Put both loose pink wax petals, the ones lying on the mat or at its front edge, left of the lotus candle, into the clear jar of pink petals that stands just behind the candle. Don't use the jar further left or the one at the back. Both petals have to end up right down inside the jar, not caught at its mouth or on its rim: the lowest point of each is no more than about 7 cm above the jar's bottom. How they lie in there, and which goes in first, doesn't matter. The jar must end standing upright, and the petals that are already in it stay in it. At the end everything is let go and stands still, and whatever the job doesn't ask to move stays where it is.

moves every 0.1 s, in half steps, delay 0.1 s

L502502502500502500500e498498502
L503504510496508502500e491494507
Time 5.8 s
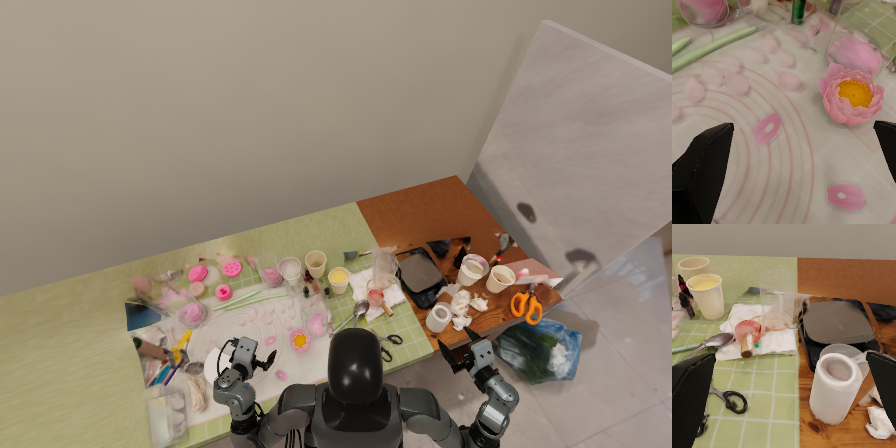C551 R575709324462525589592502539082e578726260 L440735324532558575593497462082e440734263

L506510521491516505500e482488516
L509518531487524509500e473480527
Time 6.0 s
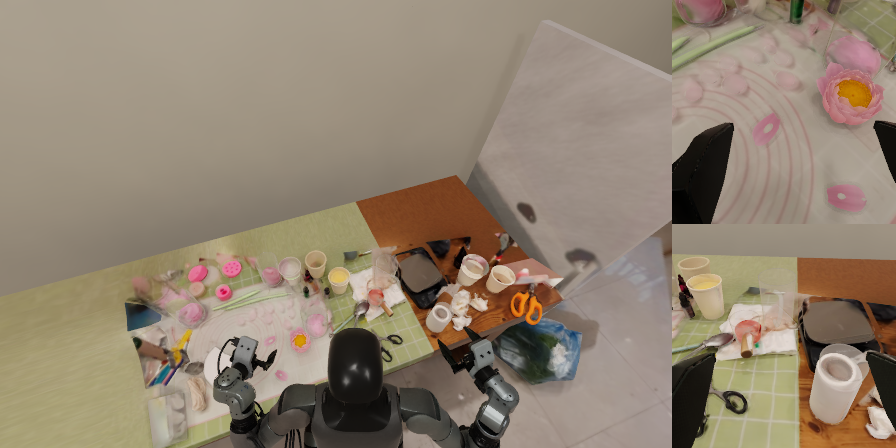C551 R575709324462525589592502539082e578726260 L441735325534559573592497460082e440734264

L510528535483528512500e471476531
L508538539478532516500e466470537
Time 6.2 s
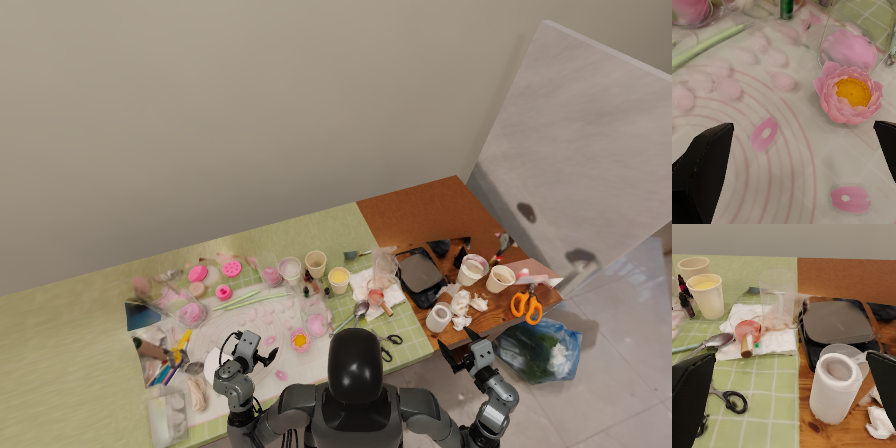C551 R575709324462525589592502539082e578726260 L442737328538562568588497453082e437732267

L506546537474534519500e466464541
L501554532469532523500e467458543
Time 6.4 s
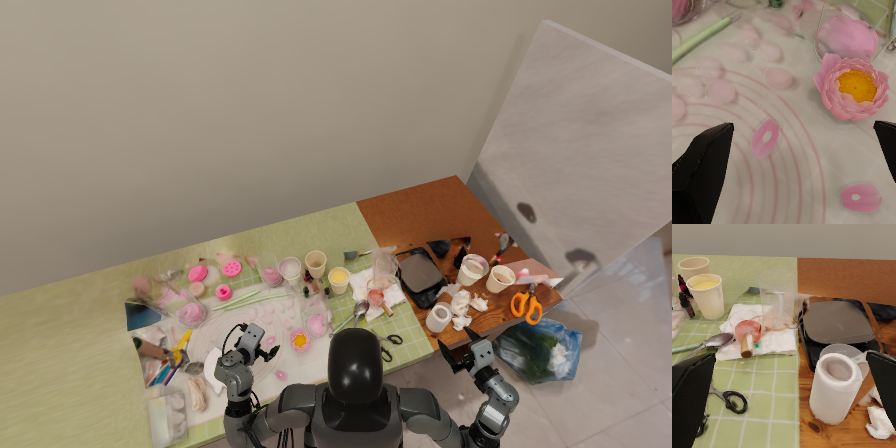C551 R575709324462525589592502539082e578726260 L443740331541569560583498445082e434729270

L494558523467530529500e471456543
L482560516467526531500e476454542
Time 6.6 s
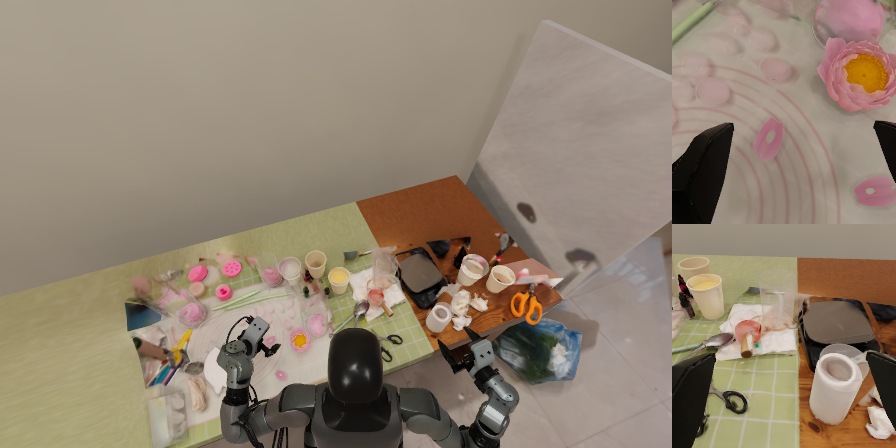C551 R575709324462525589592502539082e578726260 L443745334542577549578498437082e431725273

L473556509468522533500e480456538
L466550502471518531500e485458533
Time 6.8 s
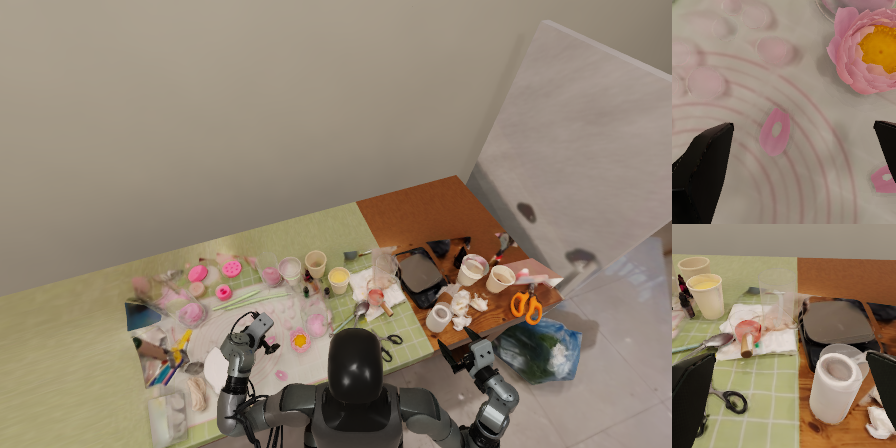C551 R575709324462525589592502539082e578726260 L441750335538585537573498431082e429721277

L462540498475514530500e489464527
L464528496481510524500e494470521
